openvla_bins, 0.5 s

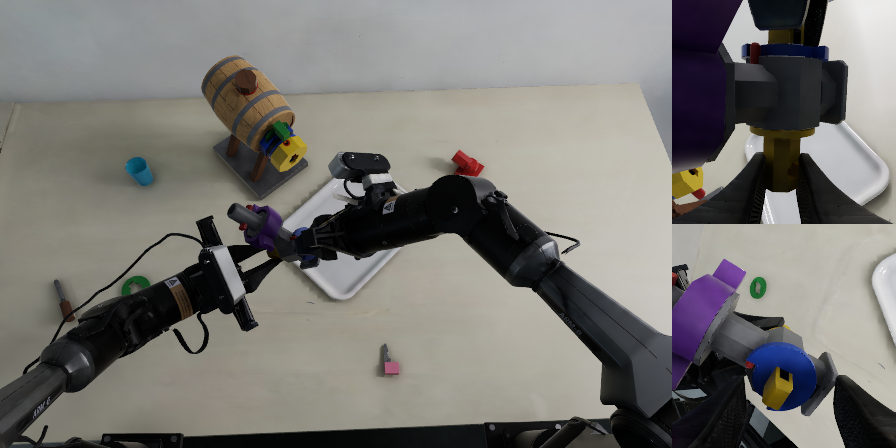R -22 23 653, -70 20 69, 69 -6 72, 53. L -94 43 701, 77 -37 52, 36 93 12, 20. Camera 857, 0 -44 -90

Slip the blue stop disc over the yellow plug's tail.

134 128 120 128 128 128 135 128 127 128 128 128 128 20
